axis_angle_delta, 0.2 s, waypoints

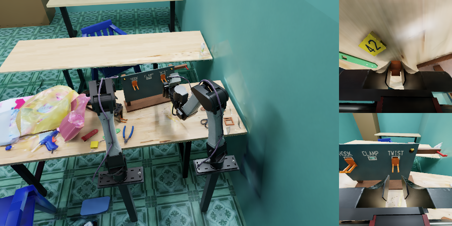R 444 -49 175, 97 21 11, 21 -98 -1, 37. L 376 243 13, 3 5 -100, 91 -40 1, 27. Camera -539 74 974, 69 -10 -72, -14 -99 0

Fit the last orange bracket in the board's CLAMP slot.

right position: -2.7 4.1 -3.0; rotation: -0.42 0.26 0.87 17.3; gripper: 3.8
left position: -1.0 0.1 3.3; rotation: 0.30 0.95 0.01 1.5; gripper: 1.5
